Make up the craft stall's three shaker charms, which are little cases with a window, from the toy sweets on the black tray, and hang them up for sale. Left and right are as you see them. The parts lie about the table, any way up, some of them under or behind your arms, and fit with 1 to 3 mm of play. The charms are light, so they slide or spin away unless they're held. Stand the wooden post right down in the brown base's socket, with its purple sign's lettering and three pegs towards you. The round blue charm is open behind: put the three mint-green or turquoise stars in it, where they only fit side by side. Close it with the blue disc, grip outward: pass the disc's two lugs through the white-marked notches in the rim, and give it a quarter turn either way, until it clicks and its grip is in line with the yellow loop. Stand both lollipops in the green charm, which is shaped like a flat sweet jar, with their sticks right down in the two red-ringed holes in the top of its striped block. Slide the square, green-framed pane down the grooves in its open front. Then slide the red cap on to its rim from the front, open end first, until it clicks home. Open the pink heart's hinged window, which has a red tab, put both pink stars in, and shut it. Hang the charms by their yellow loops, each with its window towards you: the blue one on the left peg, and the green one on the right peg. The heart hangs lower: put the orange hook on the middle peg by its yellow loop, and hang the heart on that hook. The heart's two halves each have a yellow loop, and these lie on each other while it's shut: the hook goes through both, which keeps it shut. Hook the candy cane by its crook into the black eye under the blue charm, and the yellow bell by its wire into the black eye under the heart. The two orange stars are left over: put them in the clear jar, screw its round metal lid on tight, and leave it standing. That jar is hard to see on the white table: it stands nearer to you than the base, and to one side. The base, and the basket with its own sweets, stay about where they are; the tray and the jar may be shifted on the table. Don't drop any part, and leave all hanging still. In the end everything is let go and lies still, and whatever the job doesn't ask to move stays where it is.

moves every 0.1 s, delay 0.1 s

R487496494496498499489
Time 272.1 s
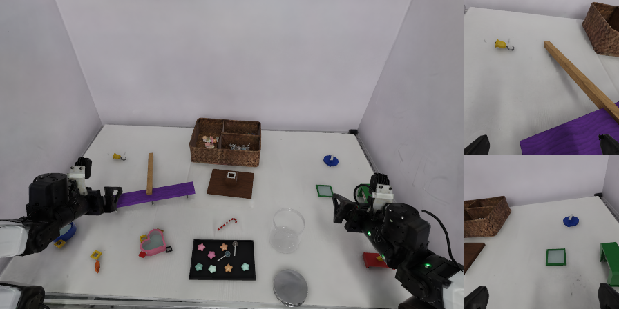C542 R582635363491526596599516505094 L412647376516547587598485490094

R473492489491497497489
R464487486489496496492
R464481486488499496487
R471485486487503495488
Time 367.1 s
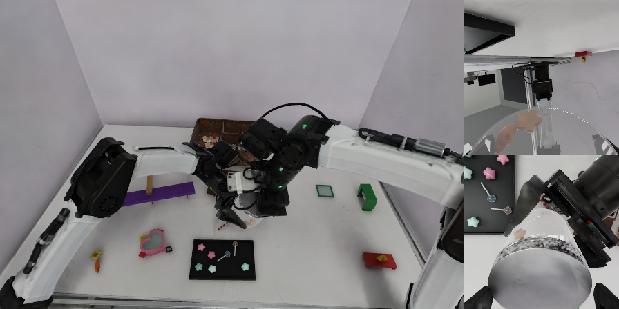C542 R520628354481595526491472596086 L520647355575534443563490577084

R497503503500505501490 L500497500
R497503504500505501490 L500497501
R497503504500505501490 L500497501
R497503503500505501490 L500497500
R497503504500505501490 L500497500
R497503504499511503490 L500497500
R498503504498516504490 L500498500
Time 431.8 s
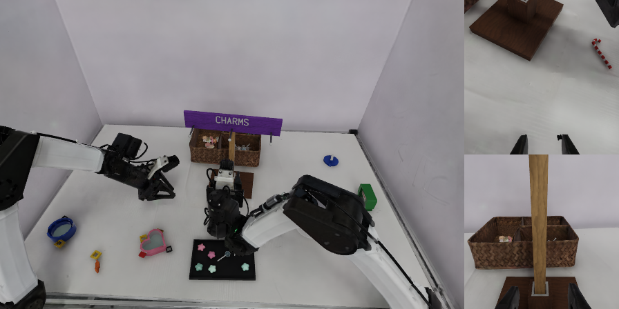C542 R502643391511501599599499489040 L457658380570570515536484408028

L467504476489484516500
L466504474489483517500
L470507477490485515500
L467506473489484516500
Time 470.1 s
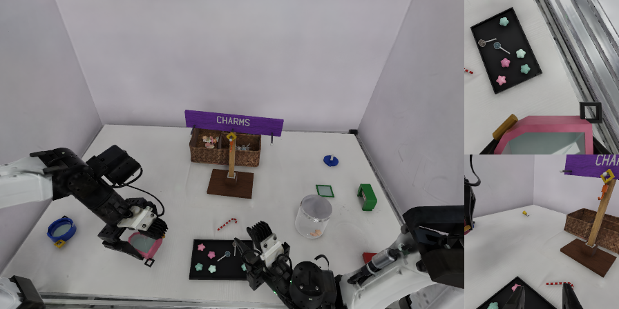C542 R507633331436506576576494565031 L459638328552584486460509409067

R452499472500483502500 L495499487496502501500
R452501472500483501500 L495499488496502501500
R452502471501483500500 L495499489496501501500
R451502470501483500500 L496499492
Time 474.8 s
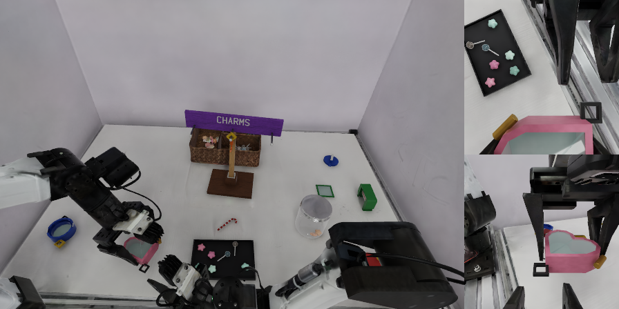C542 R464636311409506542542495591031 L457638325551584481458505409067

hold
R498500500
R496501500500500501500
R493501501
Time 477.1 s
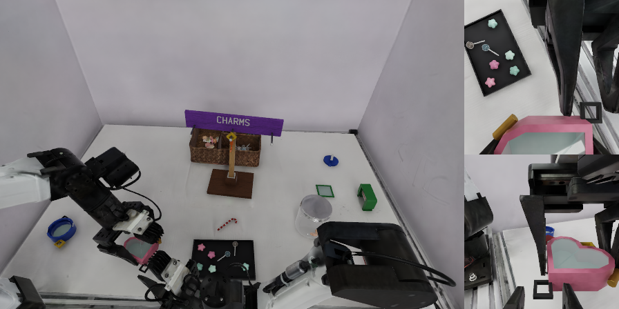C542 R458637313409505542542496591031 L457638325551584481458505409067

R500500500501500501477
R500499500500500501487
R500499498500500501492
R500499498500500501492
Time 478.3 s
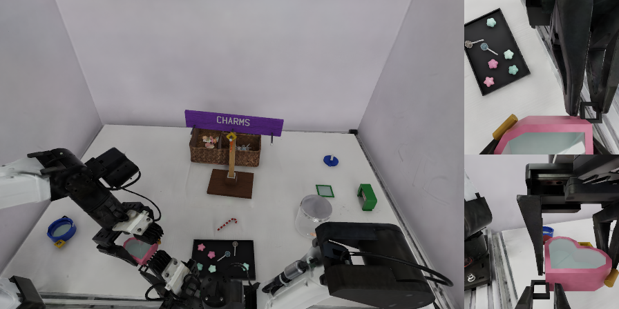C542 R458637313409505542542496591016 L457638324551584481458505409067

L501499500501500500517
L501499500500500500513
R500496500
R500495500
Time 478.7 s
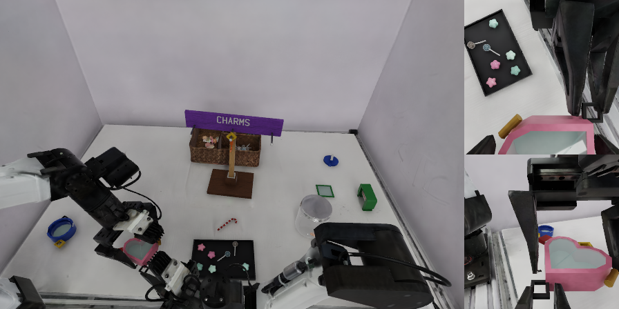C542 R458638313410505542542495591016 L457638325551584482458506409084

R500495500
R500496500
R500496500
R500496499
R500496500
R500496500
R500496500
R500496500
R500496500
R500496500
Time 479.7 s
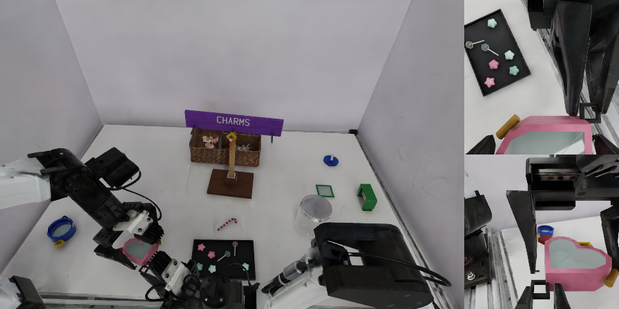C542 R458638313410505542542496591016 L457638324551584481458505409084

R500496500
R500496500
R500497500
R500496500
R500497500
R500497500 L492487504
R500497500 L483475508
R500497500 L477464510
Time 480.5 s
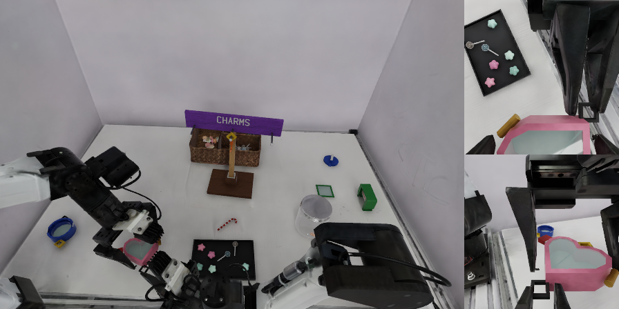C542 R458638313410505542542496591016 L456635325551584482459505409084

R500497500 L472461508
R500497500 L479475498499503500500
R500497500 L486489491497504501500
L493500488497504501500
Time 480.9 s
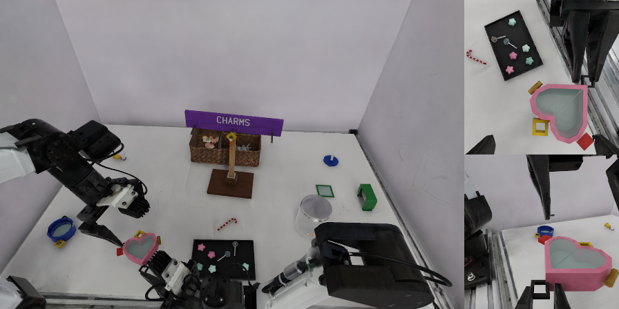C542 R458638313410505542542496591016 L451625330551585486461508408084

L496500491498503500500
L498500494499503499500
L499499495499502498500
L499499496
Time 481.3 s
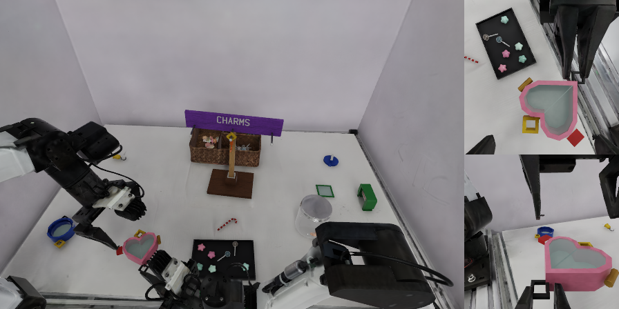C542 R458637313409505542542496591016 L450625329550585483460505409084

L500499497
L499500498
hold
L499502499
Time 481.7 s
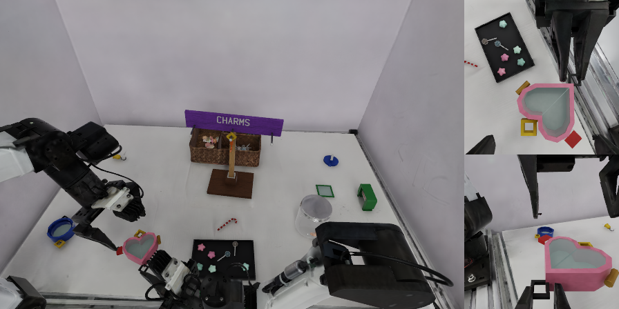C542 R458637313409505542542496591016 L450625328551584482458506409084

L499503499
L499503500
L499503500
L499503500
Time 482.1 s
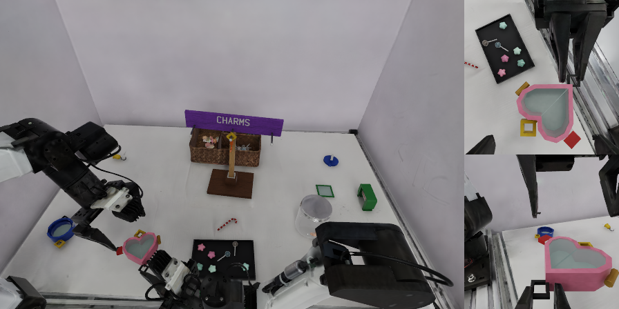C542 R458637313409505542542496591016 L450625328552584482458506409084

L499502500
hold
hold
hold
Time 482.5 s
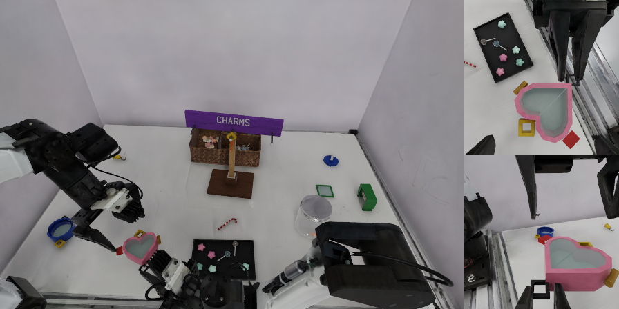C542 R458637313409505542542496591016 L450625328551584482459506409084

L496501498500493500487
L492501495500486499487
L488501492499479498478
L488499494500475497486
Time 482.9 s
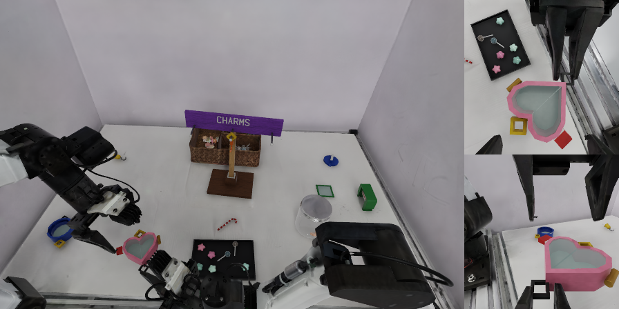C542 R458637313409505542542496591016 L447626324553583485466504406066

L489500497500473497478
L490502498499472497486
L489503499498472498483
L489503500498472498491
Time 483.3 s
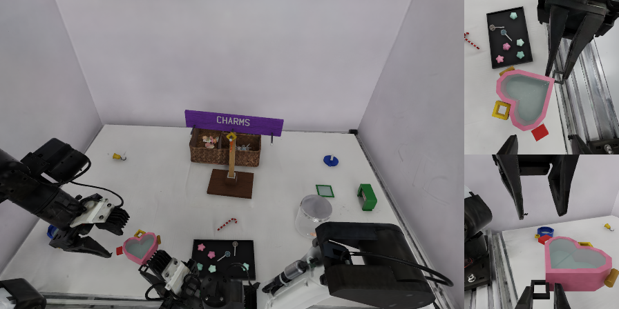C542 R458637313409505542542496591016 L443626320559581497489505401041

L493502504499479500495
L493502505499480500500
L494502506500481500500
L493503505500481500500
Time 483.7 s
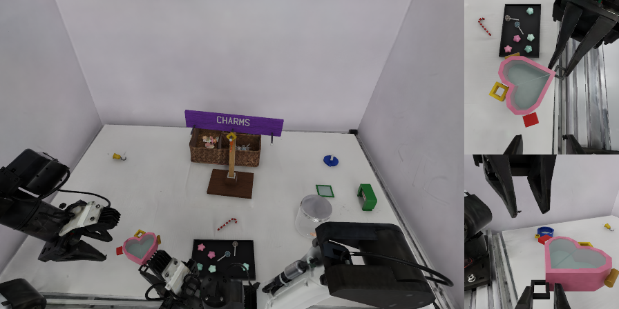C542 R458637313409505542542496591016 L440626318560580507509502400036

L495501505501486500500
L496500507501486500500
L496501507501486501500
L494503505501484501500
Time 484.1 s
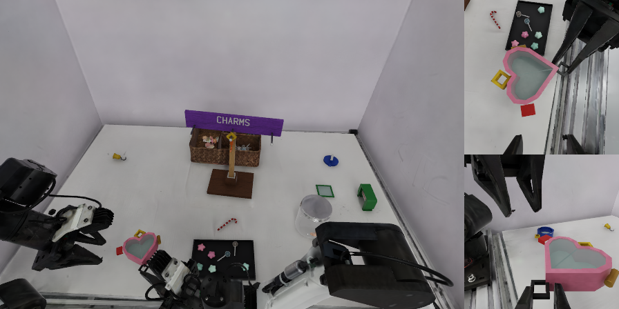C542 R458637313409505542542496591016 L438626316560579513520501402036

L494501506501484500500
L496500508502487500500
L498499511502490500500
L500500511502494501500
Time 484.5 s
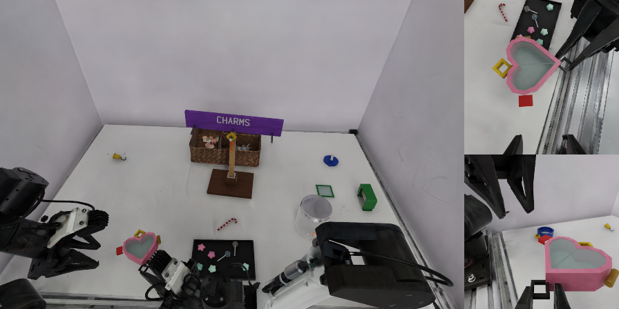C542 R458637313409505542542496591016 L437627315559578519530501405036

L501500511502496502500
L501499511503496502500
L501499511503497501500
L502498509503498501500
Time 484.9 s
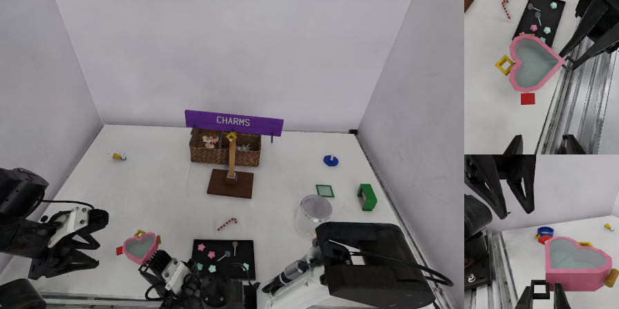C542 R458637313409505542542496591016 L436627316558579520532500405036

L502498507503499500500
L501498504
L501498502
hold
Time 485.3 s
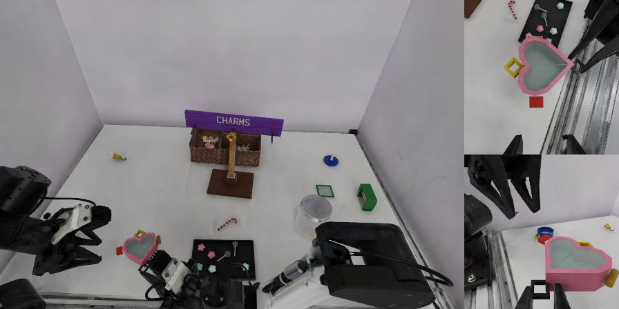C542 R458637313409505542542496591016 L437627318557579523533503406036

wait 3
L502503501
L505506504499500499500
L504506504
L505509504
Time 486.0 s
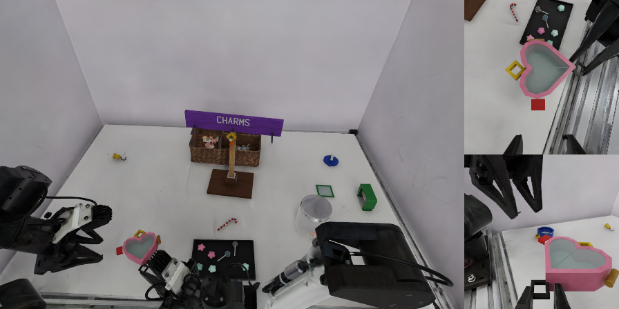C542 R458637313409505542542496591016 L437627319557578523533504406036

L505509504
L505509504498499499500
L506509504
L506509505
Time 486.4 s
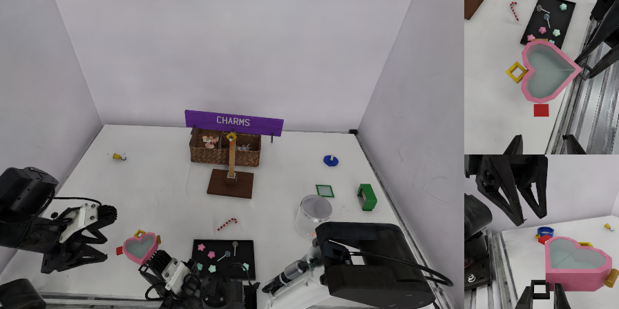C542 R458637313409505542542496591016 L439629320557579523534503406036

L506509505
L505507504499499499500
L503505502
L502503500
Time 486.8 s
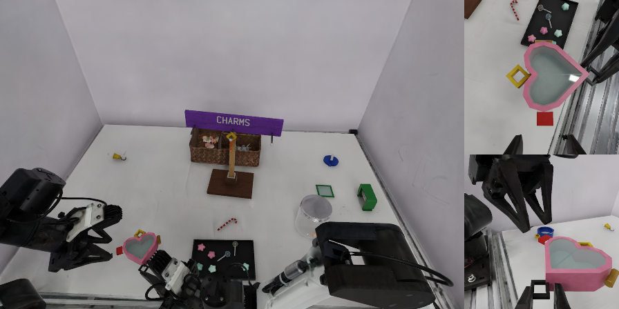C542 R458637313409505542542496591016 L440631322558578523534502406036

L501503500
L500503499
L500503499
L499503499
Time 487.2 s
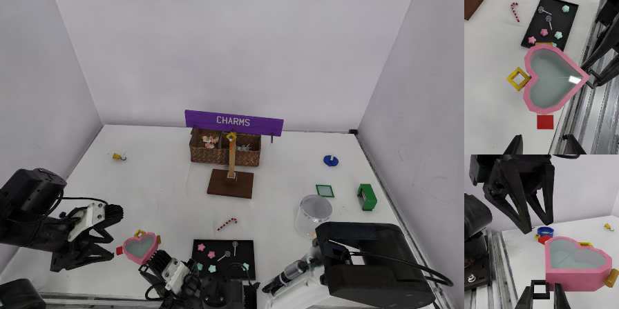C542 R458637313409505542542496591016 L440632322558578523535502406036

hold
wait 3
L502501501
L503503501
L504504501
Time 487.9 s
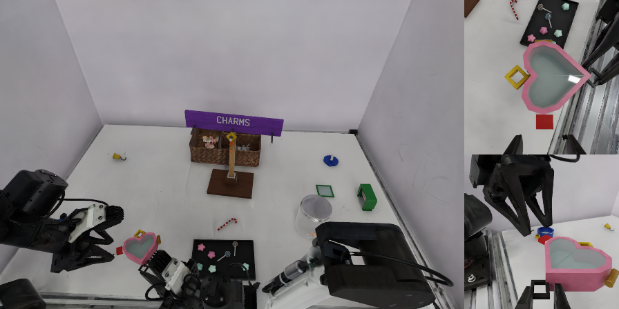C542 R458637313409505542542496591016 L440632322558578523535501406036

L505504502
L505504503
L505504504
L505506503
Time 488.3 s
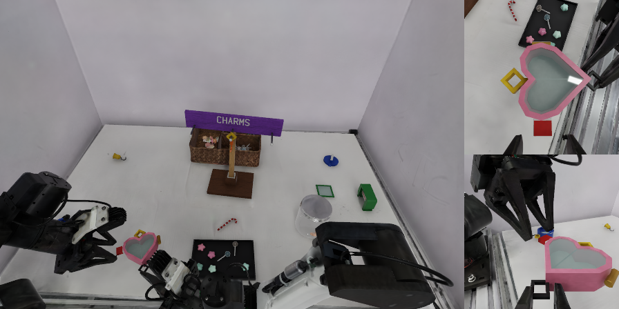C542 R458637313409505542542496591016 L442633322558578522534501406036

L504506503
L504506503
L504505504
L504503504
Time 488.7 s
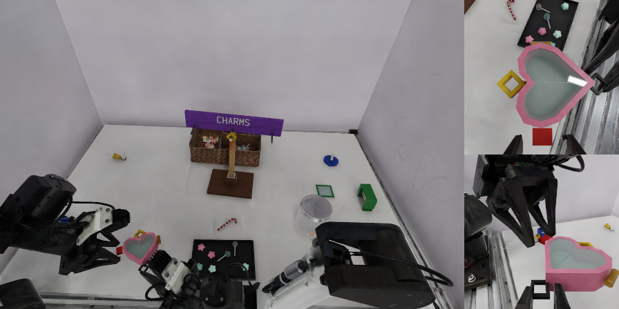C542 R458637313409505542542496591016 L443636322558578522534501406036

L503501503
L501500502
hold
hold
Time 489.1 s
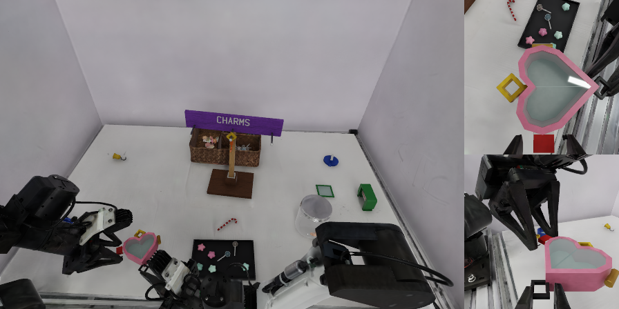C542 R458637313409505542542496591016 L443636322558578522535501406036

hold
L500500501501500500495
L500500501501500500495
L500500501500500500495
L500500500500501500495
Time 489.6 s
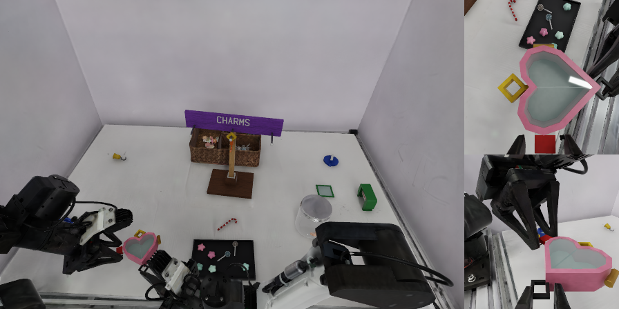C542 R458637313409505542542496591016 L443636323558578523535502406031

L500500500500501500495
L500500500500501500495
L500500500500501500495
L501500500500501500495
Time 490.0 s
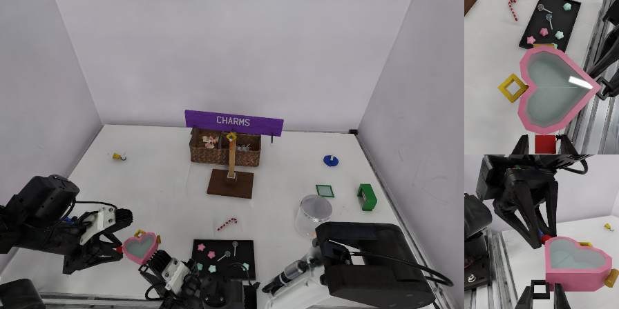C542 R458637313409505542542496591016 L443636323558578523535501406025

L501500499500501500495
L501500499500501500495
L500499500500501499495
L500499500501500500495
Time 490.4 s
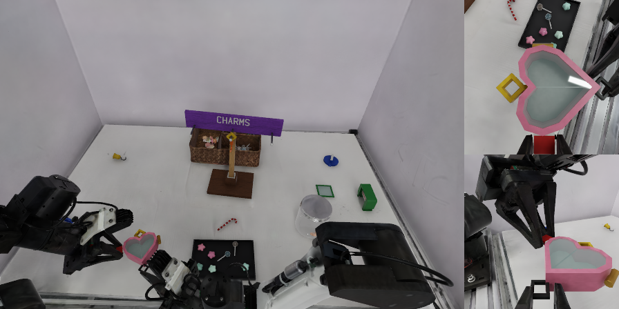C542 R458637313410505542542496591016 L444636322558578522534501406018

L500499500501500500495
L500500500501500500495
L499500501500499500495
L499501501500499500495
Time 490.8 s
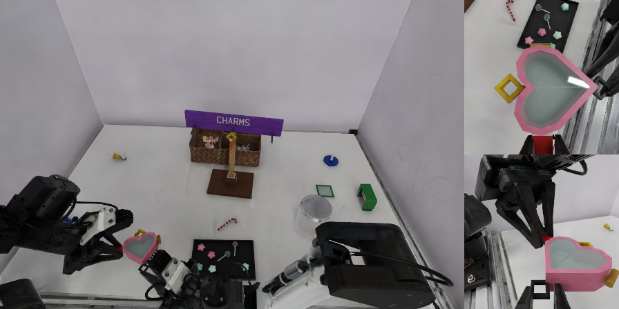C542 R458637313410505543542496590016 L444636322559578522534501406016

L499501501500499500508
hold
hold
hold
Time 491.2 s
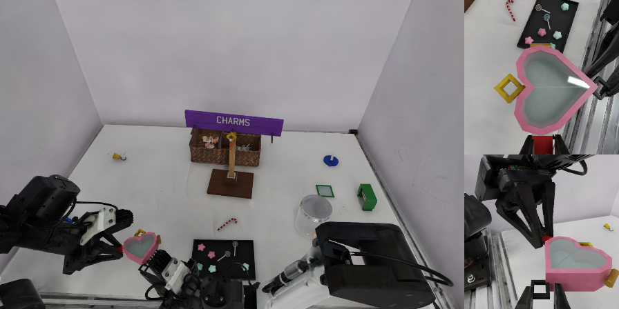C542 R458637313410505543542496590016 L444636322559578522534501406016

L501492501499499502500
L502483501499500504500
L504474502499499505500
L507466503499499506500
L510461504499499504500
L514459505499499502500
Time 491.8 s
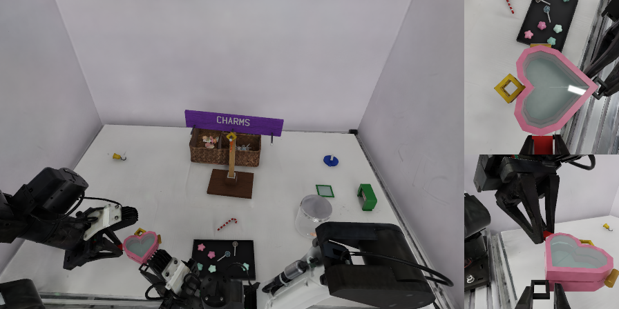C542 R459637314410504543543496590016 L444633323549585518533501406016

L520458507500498500500
R500503499 L524458508501498498500
R500503499 L529460509501498498500
R500503498 L533461511500498496500
